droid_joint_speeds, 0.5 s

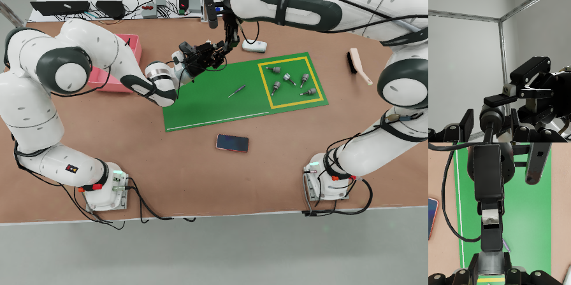R joints 28 11 20 -90 -2 103 -49, 424 -63 381, -1 5 -100, 99 13 0, 31. L joints -25 29 -17 -125 -140 83 78, 424 -46 367, 14 -83 54, -9 54 84, 46. Camera -174 26 1018, 31 -2 -95, -4 -100 1

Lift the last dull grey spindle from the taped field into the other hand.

[0.02, 0.03, 0.00, 0.02, -0.02, 0.00, -0.03, 1.00, 0.00, 0.00, 0.00, 0.00, 0.00, 0.00, 0.00, 0.49]
